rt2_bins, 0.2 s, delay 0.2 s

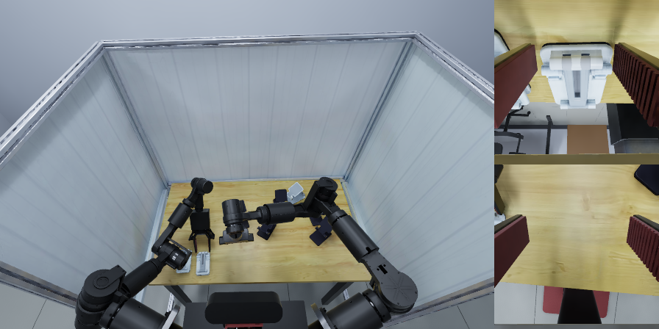R 323 40 193, 30 3 -95, 9 -100 0, 78. L 350 221 27, -59 -2 -81, 4 -100 0, 61. Camera -126 -11 1244, 65 0 -76, -2 -100 -1

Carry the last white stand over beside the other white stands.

0 128 128 128 128 128 128 17 133 128 135 128 129 128 69
